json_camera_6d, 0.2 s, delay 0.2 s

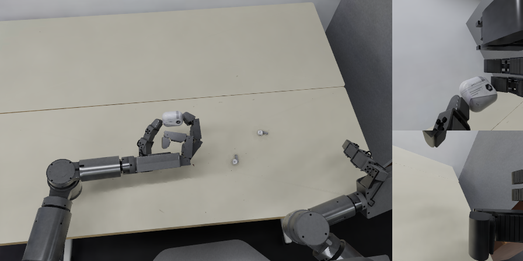R 442 56 843, -9 -65 76, -95 -17 -26, 124, tips -61 -28 152, -103 -169 146, -79 -190 142, -6 -90 64. L -63 -25 855, -6 -94 32, 97 -13 -19, 44, tips -56 84 127, -69 145 128, -37 150 126, -11 105 32. Camera 887, 0 -48 -88
{"right": {"position": [0.442, 0.056, 0.843], "rotation": [-0.297, 0.744, 0.599, -0.950, -0.168, -0.263], "gripper": 0.124, "thumb": [-0.061, -0.028, 0.152], "index": [-0.103, -0.169, 0.146], "middle": [-0.079, -0.190, 0.142], "ring": [-0.006, -0.090, 0.064]}, "left": {"position": [-0.063, -0.025, 0.855], "rotation": [-0.217, -0.303, -0.928, 0.974, -0.126, -0.187], "gripper": 0.044, "thumb": [-0.056, 0.084, 0.127], "index": [-0.069, 0.145, 0.128], "middle": [-0.037, 0.150, 0.126], "ring": [-0.011, 0.105, 0.032]}}

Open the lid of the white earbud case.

{"right": {"position": [0.427, 0.044, 0.858], "rotation": [-0.286, 0.789, 0.543, -0.947, -0.147, -0.284], "gripper": 0.124, "thumb": [-0.060, -0.028, 0.152], "index": [-0.103, -0.170, 0.146], "middle": [-0.079, -0.190, 0.142], "ring": [-0.006, -0.090, 0.064]}, "left": {"position": [-0.064, -0.025, 0.855], "rotation": [-0.218, -0.303, -0.928, 0.974, -0.126, -0.187], "gripper": 0.042, "thumb": [-0.057, 0.084, 0.127], "index": [-0.069, 0.145, 0.128], "middle": [-0.037, 0.150, 0.126], "ring": [-0.011, 0.105, 0.032]}}
